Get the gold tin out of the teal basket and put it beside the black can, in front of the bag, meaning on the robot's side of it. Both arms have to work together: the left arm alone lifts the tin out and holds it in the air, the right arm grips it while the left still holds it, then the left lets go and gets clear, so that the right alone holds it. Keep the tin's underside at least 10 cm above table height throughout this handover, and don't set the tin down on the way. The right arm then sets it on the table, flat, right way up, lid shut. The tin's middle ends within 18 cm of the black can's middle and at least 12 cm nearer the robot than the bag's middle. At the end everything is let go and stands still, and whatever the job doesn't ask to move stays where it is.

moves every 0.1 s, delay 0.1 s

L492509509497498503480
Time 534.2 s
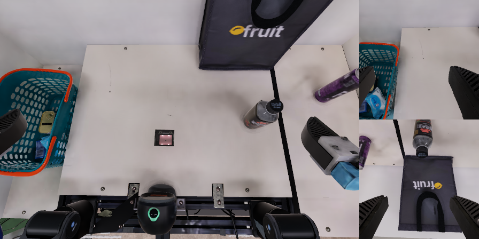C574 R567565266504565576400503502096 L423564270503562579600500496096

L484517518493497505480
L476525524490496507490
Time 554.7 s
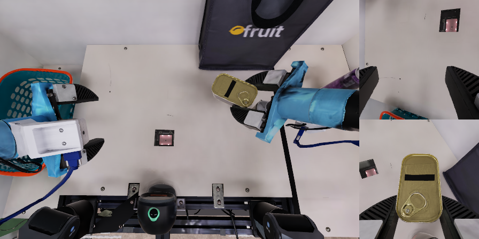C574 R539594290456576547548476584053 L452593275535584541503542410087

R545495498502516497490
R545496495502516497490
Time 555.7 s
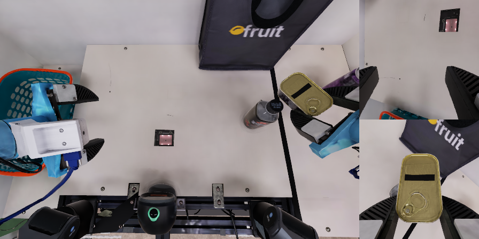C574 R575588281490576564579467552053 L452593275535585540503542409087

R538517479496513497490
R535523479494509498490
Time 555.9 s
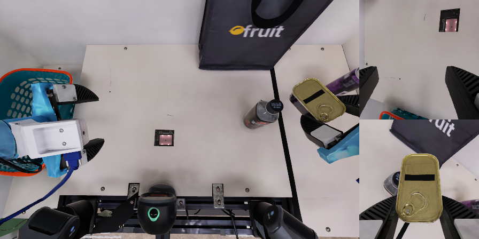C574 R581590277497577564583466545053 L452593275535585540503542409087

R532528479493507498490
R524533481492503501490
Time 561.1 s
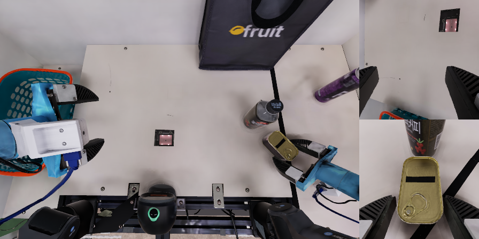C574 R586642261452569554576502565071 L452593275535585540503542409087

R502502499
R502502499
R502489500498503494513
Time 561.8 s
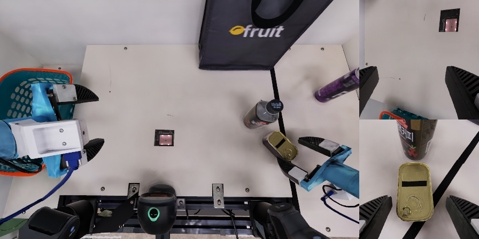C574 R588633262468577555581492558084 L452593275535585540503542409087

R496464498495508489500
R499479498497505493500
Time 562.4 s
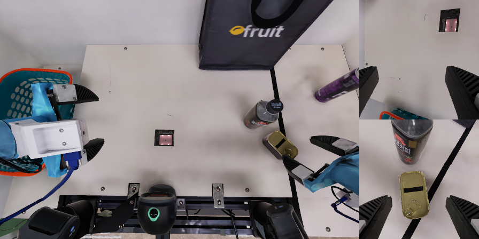C574 R587623261481582554585486551084 L452593275535585540503542409087

R501496500
R501497500
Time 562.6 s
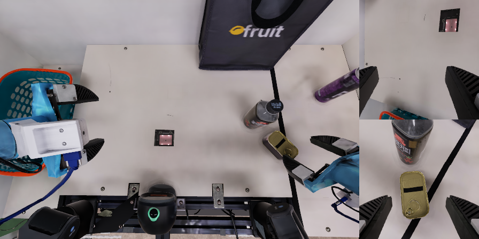C574 R587623261482582554584485552084 L452593275535585540503542409087

R501498500
hold
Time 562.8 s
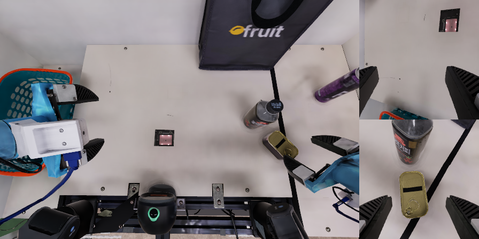C574 R587622261482582554584484552084 L452593275535585540503542409087

hold
hold
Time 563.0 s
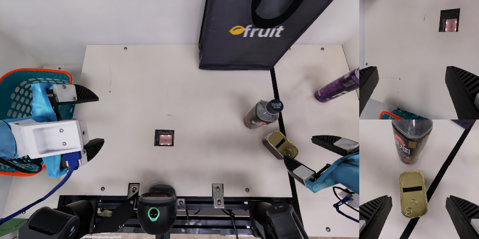C574 R587622261482582554584484552084 L452593275535585540503542409087

hold
hold
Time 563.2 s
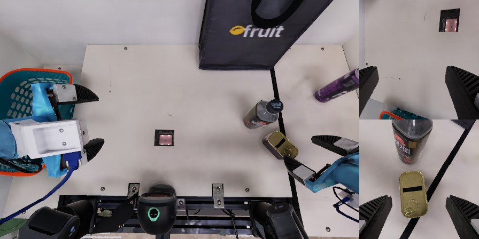C574 R587622261482582554584484552084 L452593275535585540503542409087

hold
hold
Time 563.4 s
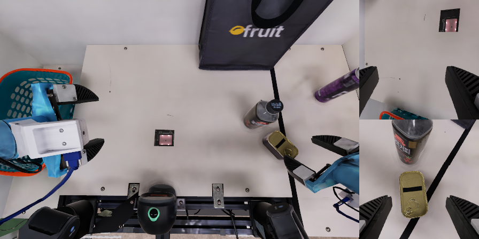C574 R587622261482582554584484552084 L452593275535585540503542409087

hold
hold
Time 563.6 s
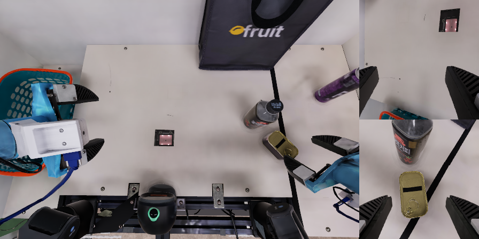C574 R587622261482582554584484552084 L452593275535585540503542409087

hold
hold
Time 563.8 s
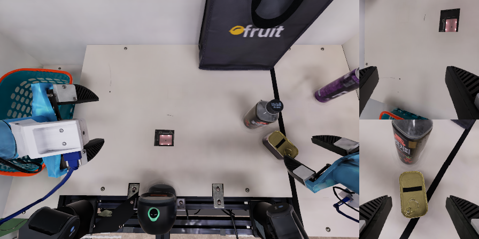C574 R587622261482582554584484552084 L452593275535585540503542409087

hold
hold
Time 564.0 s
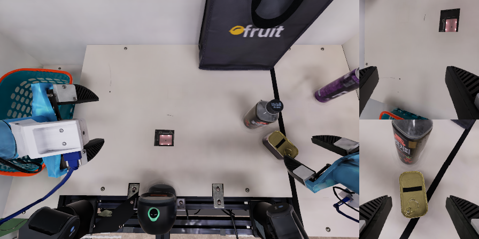C574 R587622261482582554584484552084 L452593275535585540503542409087

done
